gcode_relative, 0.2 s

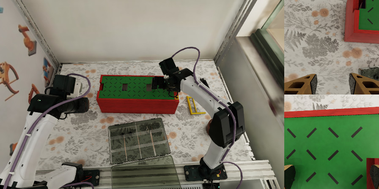R 413 -134 159, 48 9 -87, -6 -99 -14, 91. L 268 269 238, 48 0 -87, 0 -100 0, 40. Camera -102 16 879, 54 -3 -84, -5 -100 1

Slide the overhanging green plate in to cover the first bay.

T1 G91 G1 X-0.1 Y-1.1 Z13.5 A0.1 B0.1 C-0.1 S92.7
T2 G91 G1 X0.0 Y0.0 Z0.0 A0.0 B0.0 C0.0 S39.9
